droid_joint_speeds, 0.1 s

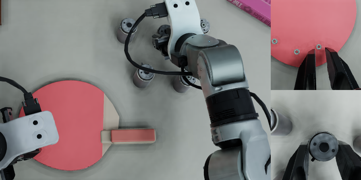R joints -70 -41 39 45 56 58 7, 420 -189 29, 53 14 -84, 24 -97 -1, 32. L joints -68 57 -66 -25 -64 55 -12, 234 38 29, 11 -48 -87, -97 -25 1, 13. Camera 147 -3 733, 24 -17 -96, -6 -98 16

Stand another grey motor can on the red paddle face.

[-0.03, 0.01, 0.02, 0.03, -0.02, 0.00, 0.04, 0.75, 0.02, -0.02, -0.02, 0.03, 0.04, -0.04, 0.00, 0.84]
